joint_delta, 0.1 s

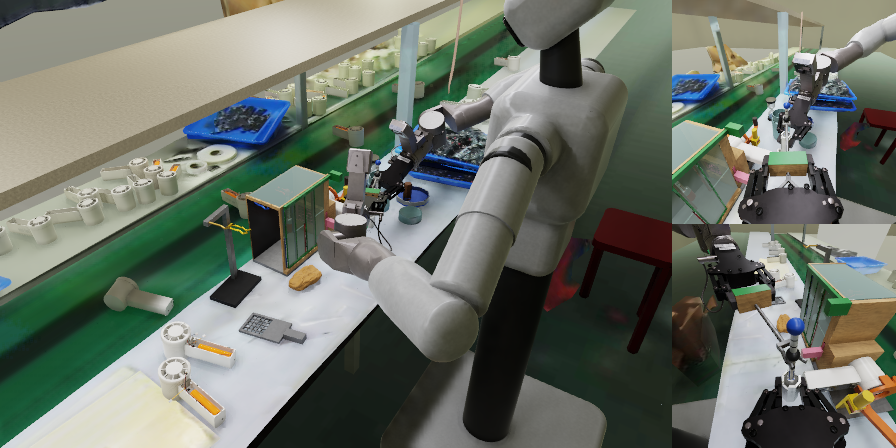R joints 57 58 -87 -104 50 0 28, 377 -14 118, 15 89 -43, 99 -15 2, 23. L joints 14 70 16 -121 -50 -4 -33, 338 95 193, 33 -92 -20, -94 -34 1, 50. Camera -187 1022 825, 46 -69 -56, -84 -55 -1

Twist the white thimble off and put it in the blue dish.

R500501500496501504501477 L500500500500500500500458
